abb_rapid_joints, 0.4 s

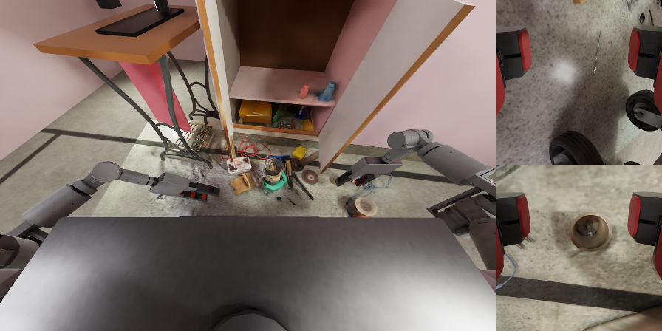R joints 148 -45 24 53 71 -74 6, 534 -651 97, 6 -1 -100, 1 100 -1, 106. L joints -89 -49 115 -109 -73 65 -23, 426 224 158, 6 -69 -73, -6 -73 68, 106. Torso joints 10. Base. Camera 139 1 931, 54 0 -84, 0 -100 0
T_ROB_R: MoveAbsJ [147.7,-45.5,23.8,53.1,70.8,-73.7,6.1], vmax, fine, tool0;
T_ROB_R: g_MoveTo 106.0;
T_ROB_L: MoveAbsJ [-89.0,-49.5,115.3,-109.1,-73.0,64.7,-23.0], vmax, fine, tool0;
T_ROB_L: g_MoveTo 106.0;
Set_torso [10.1];
Set_base [0.0,0.0,0.0];

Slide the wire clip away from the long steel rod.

Set_base [-18.3,-4.7,0.0];
